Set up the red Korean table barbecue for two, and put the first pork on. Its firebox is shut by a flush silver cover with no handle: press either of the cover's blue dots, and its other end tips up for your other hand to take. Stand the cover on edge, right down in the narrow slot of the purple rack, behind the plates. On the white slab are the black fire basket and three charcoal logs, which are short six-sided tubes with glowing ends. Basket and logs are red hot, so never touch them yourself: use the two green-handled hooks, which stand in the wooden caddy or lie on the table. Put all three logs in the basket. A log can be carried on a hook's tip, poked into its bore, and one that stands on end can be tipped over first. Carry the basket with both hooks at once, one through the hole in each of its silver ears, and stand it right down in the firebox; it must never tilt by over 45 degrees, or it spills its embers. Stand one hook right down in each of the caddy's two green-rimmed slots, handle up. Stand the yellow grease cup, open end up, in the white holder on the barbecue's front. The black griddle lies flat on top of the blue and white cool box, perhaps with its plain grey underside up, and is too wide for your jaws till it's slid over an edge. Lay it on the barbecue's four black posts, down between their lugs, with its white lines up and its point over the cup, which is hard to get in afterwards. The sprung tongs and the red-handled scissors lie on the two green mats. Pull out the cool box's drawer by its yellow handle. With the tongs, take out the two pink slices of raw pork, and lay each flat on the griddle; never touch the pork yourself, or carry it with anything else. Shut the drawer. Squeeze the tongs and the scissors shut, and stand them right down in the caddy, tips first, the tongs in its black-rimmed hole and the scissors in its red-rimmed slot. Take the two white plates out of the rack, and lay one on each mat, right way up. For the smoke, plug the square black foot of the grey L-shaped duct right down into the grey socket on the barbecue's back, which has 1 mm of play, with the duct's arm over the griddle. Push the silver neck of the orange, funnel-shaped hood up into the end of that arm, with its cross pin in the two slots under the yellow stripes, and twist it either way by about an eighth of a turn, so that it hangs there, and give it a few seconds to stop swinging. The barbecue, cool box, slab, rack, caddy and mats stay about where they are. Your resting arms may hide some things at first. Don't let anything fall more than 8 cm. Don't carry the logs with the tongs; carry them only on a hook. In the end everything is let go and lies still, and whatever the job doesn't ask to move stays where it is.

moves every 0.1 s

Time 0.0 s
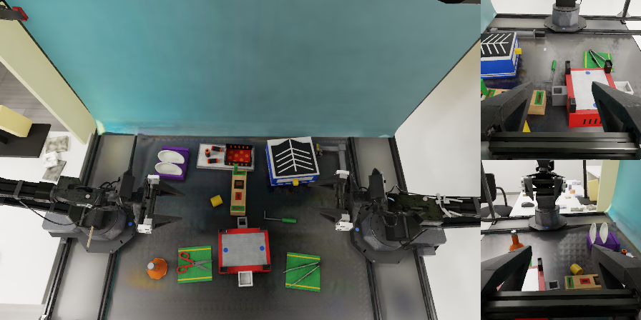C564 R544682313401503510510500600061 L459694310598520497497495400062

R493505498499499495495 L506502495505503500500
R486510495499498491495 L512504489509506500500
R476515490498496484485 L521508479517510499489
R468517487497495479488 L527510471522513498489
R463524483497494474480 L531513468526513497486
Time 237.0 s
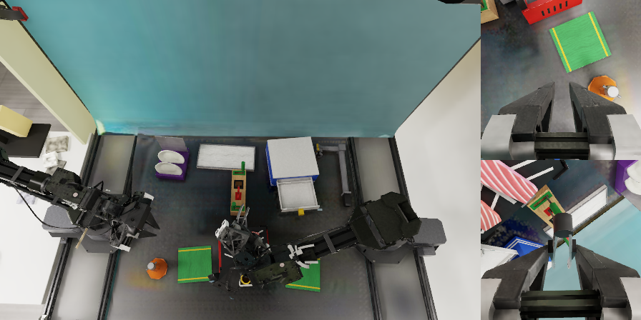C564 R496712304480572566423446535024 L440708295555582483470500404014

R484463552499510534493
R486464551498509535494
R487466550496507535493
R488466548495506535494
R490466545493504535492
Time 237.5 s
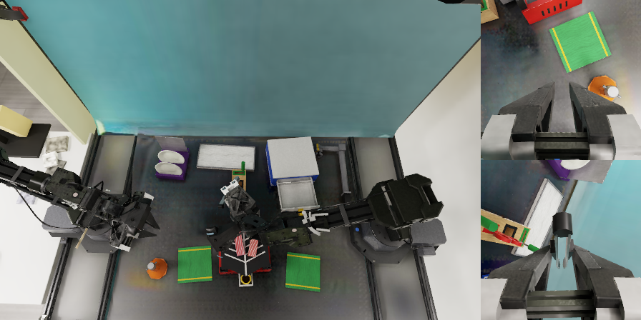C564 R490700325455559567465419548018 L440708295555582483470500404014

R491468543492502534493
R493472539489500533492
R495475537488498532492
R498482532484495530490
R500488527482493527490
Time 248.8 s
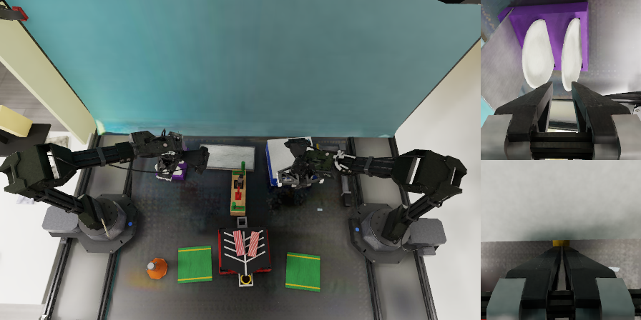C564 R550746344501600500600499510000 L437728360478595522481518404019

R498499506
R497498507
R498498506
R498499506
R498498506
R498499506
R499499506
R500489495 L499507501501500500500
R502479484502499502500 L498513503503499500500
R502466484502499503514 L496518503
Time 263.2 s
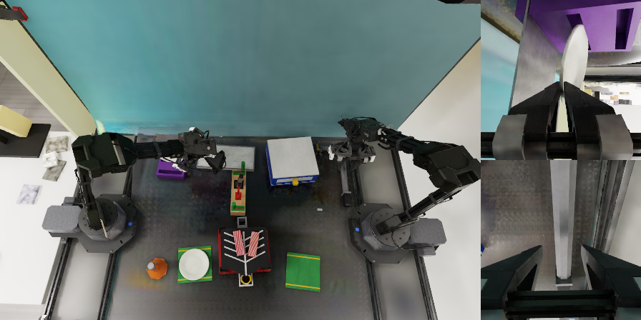C564 R597748363499597476600499494039 L441733374436570531466511406002

L500486502
L502490502
L504492502
L504492502501500497499
L504492502501500497499
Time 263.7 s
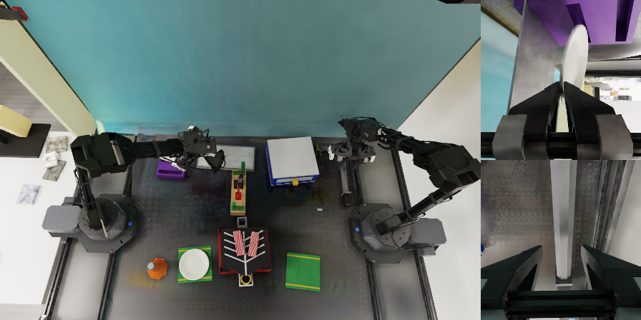C564 R597748363499597476600499494039 L440732374435569531466510406002

L503495502
L502497501
hold
hold
hold
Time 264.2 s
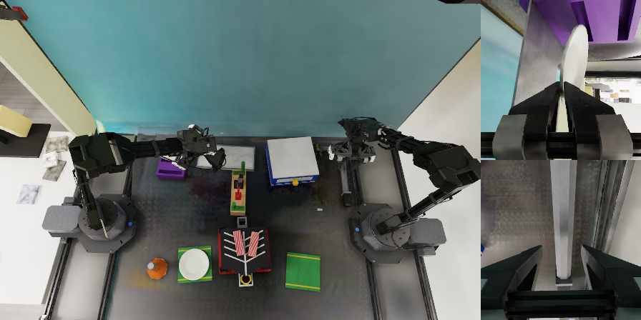C564 R597748363499597476600499494039 L441730375436570531466511406002

hold
L507492493498499498499
L514485488496497497499
L527474476493495494499
L537467467491493493499
L546463459489491491499
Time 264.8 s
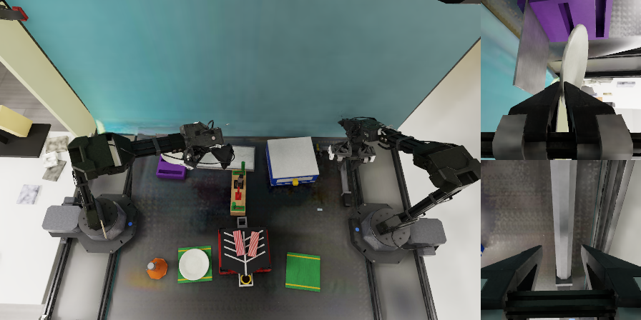C564 R597748363499597476600499494039 L448722369439576522474507404002

L550464454487490490499
L553471451486489489499
L555475450486488489499
L557481448485488489499
L558485447484488489499
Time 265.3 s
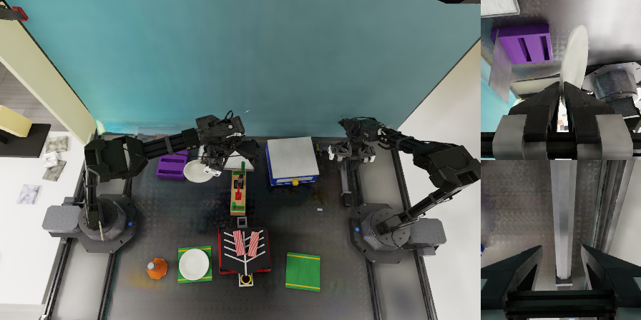C564 R597748363499597476600499494039 L472707348454588492495489401002

L559490446484488489499
L560494445484488489499
L561499443484488488499
L560503444483489488499
L560509444484489487499
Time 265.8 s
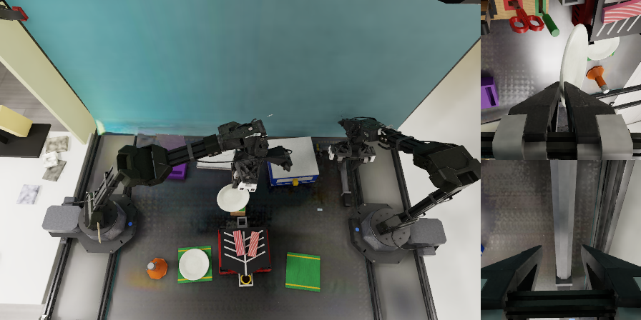C564 R597748363499597476600499494039 L495704328472590467512469406002

L560513444484488487499
L560518443484488487499
L559522445484488487499
L557529445484489488499
L555532447485489488499
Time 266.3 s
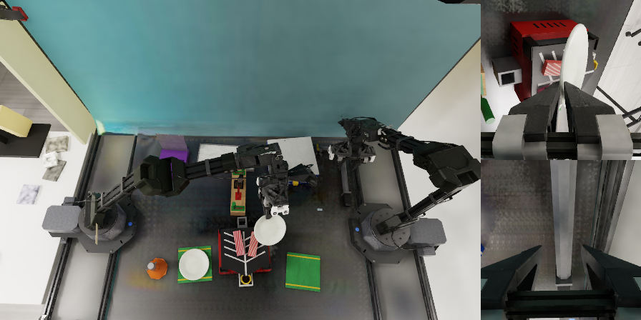C564 R597748363499597476600499494039 L522713305500582443522445420002

L553538449485489489499
L551542451486489489499
L547547453487489490499
L543552455487490491499
L534553462490492493499
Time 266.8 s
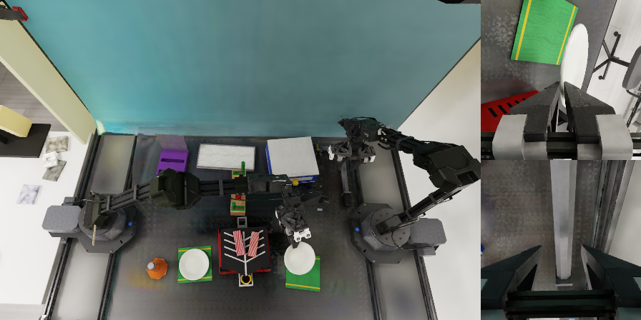C564 R597748363499597476600499494039 L543733288523569432525428435002

L527548467491494494499
L517541478494497496499
L509537485496498498499
L505523490
L503518491
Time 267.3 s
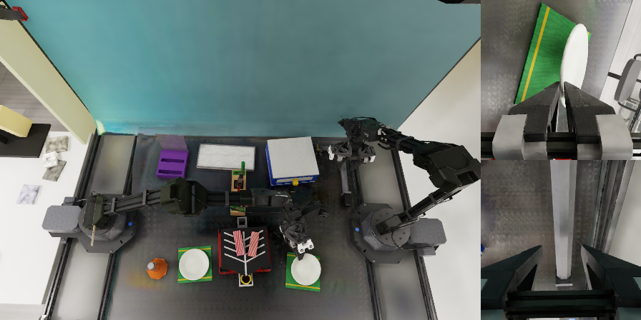C564 R597748363499597476600499494039 L549748283529564429525424440002

L500512492
L499507492
L499503492
L499502491
L499503492
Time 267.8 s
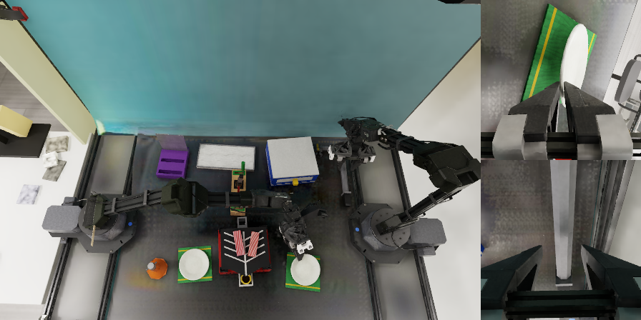C564 R597748363499597476600499494039 L549751283530564429525423441002

L499501492
L500500493
L500502495
L500501496
hold
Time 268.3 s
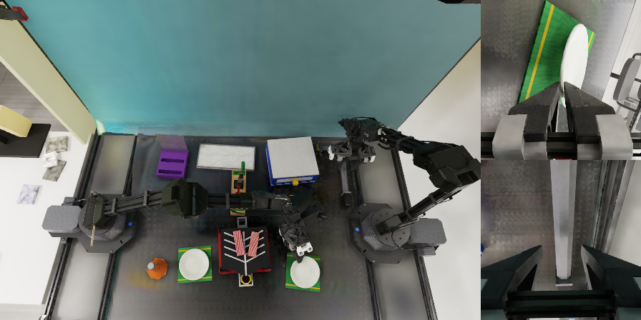C564 R597748363499597476600499494039 L548751281529563428525423441002

hold
hold
hold
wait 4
R501507497499500500500 L500500501500500500515
R502515496499500501500 L499500502500500500515
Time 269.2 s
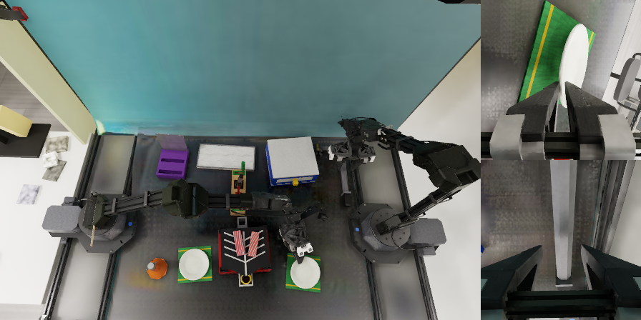C564 R597749363499597475600500494039 L549751281529563428524423441010

R502519494499499501496 L499488510500500498511
R502520494 L499476521501499497500
R501519494 L497472525501499497500
R500518495 L496471528500499497500
R500512495 L494462527
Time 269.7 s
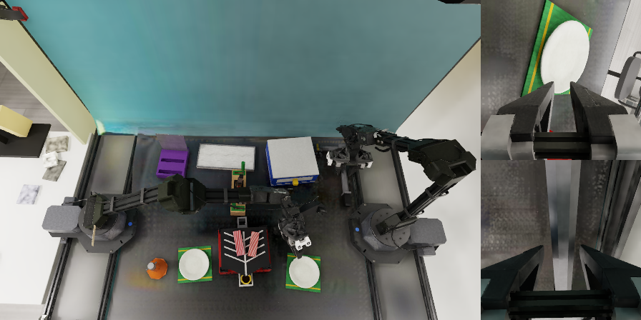C564 R598756361498597475600500494036 L547746286529564429523423441016

R500506496 L492451521
R500503498 L490431507500500499500
R501502497 L487420496501500501500
R500502498 L477423484502499507507
R500501498 L469429474503499512507
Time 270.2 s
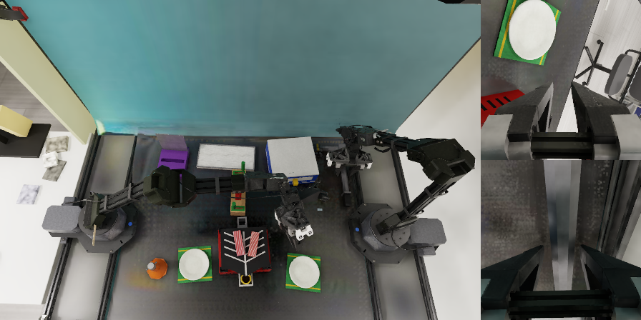C564 R598757361498597475600500495036 L541721286526566430531425441020

R500501498499499500464 L458442462505498517508
R500501498499499500464 L451452456508496521500
R500488502501500500479 L445466455512493524506
R498474506503500501482 L441475455514491525500
R499471504502500500482 L439486459517489525505
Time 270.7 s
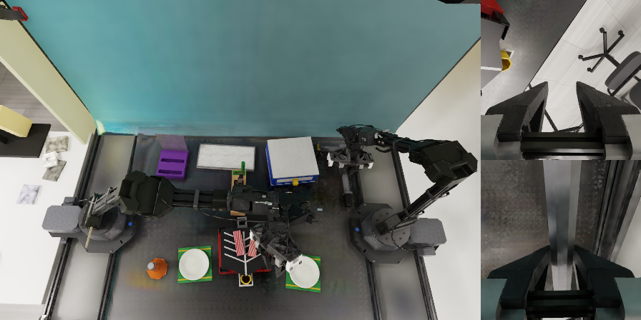C564 R598754359499596474600500495019 L519706267507581442561451438029

R499474503501500500482 L438493465519487524500
R499483503 L437500471522486522505
R499489506 L436504474523485520500
R498492508503501501490 L436508480525484516505
R497493508504501501490 L437511486527483514500
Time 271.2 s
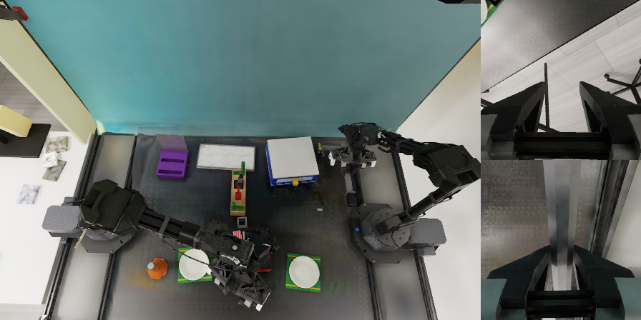C564 R598750358499596471600499496019 L495706254490594468583490445036

R497492509504501501490 L438514491529483511505
R497492509504501501490 L439517496530483509500
R498495506 L441519501531484504505
R499497504 L442520505532485501500
R500498502 L444521510532486498505
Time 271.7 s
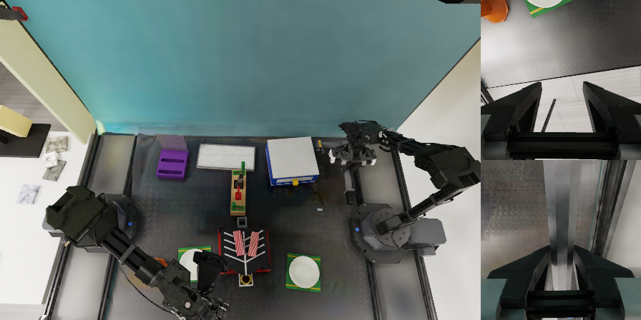C564 R598748360498597474600500495019 L469713250484598507594517472043

L447523513533487495500
L450524518534490491500
L452525520534492489500
L456531524535496488500
L460536526536498487500
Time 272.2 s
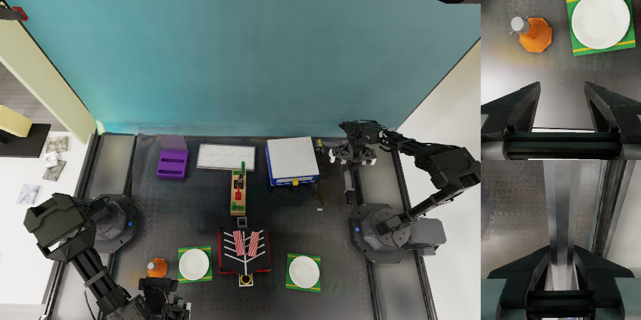C564 R598748360498597475600500495019 L445725255495585553600508497046

L463541529537502487500
L465542531537506488500
L470540532534508493500
L474539532532509497500
L481532528526506501500
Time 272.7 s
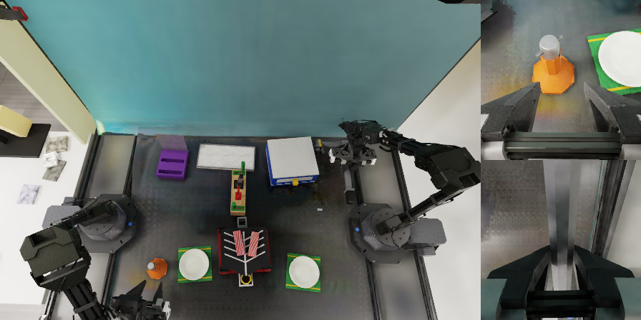C564 R598748360498597475600501495019 L432742265510554584599497489046

L486525524520504502500
L493514517513502502500
L497506513509501501500
L499502510507501500500
L499501510506501500500
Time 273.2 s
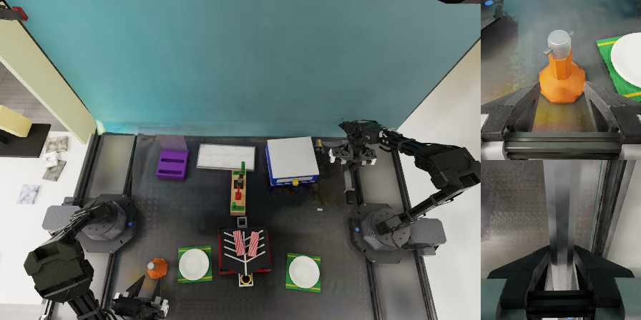C564 R598748360498597475600501495019 L430746268512545589599500487046

L499500509505501500500
L499500509505500500500
L499500507504500500500
L499500505
L499500502
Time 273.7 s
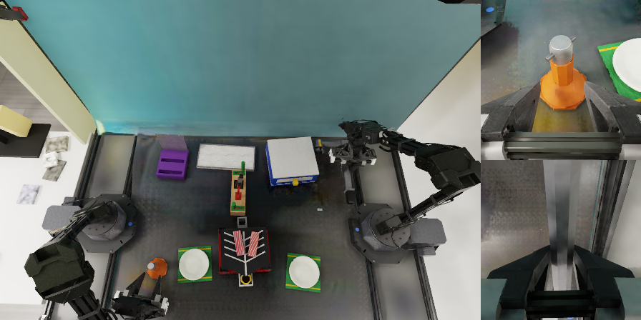C564 R598748360498597475600501495019 L429746270512541590599500486046

hold
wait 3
R501488498
R502475497
R502456496
R502445495
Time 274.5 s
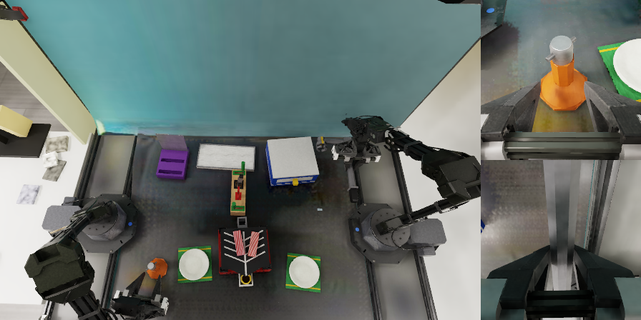C564 R598738359498597474600501495019 L429746270512541591599501486046

R495446490501498498490
R489452487502496496490
R477462477504490493490
R468468470507485492490
R468476467512480493490
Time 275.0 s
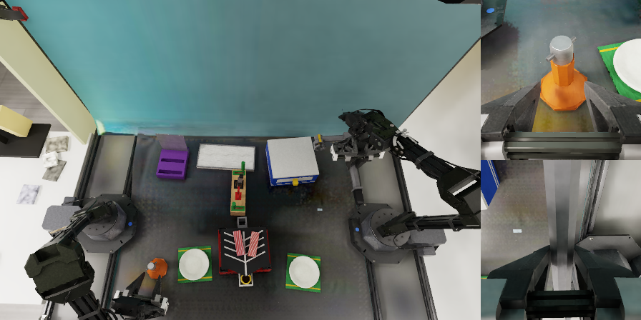C564 R590719350509598481600492506019 L429746270512541591599501486046

R471482467515478495490
R477492475517478499490
R482502481517478501490
R480508492518479505490
R477511498517480508490
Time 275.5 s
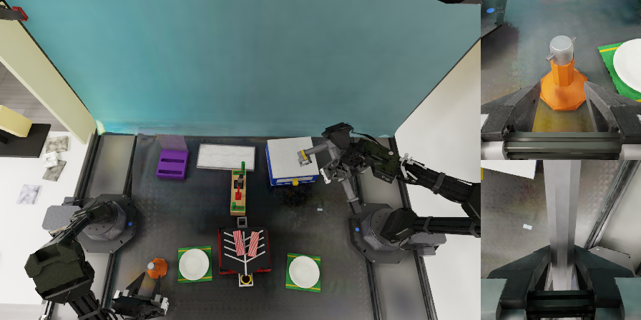C564 R580716342507599511593490535019 L429746270512541591599501486046

R471513502516480511490
R467512505516481513490
R461510505515481514490
R457509504514480514490
R453506502513479514490
